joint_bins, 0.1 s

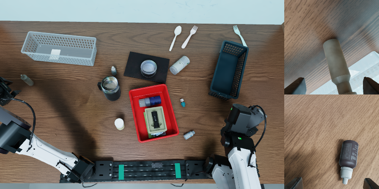R joints -13 45 18 -22 37 27, 186 -399 106, 37 -70 -60, -84 -53 11, 51. L joints 55 128 100 -50 33 -77, 342 591 86, 57 -14 -81, 67 65 36, 50. Camera 4 45 891, 36 -2 -93, -1 -100 2

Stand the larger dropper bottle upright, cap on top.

124 136 127 135 127 127 140 124 108 105 142 120 149 137
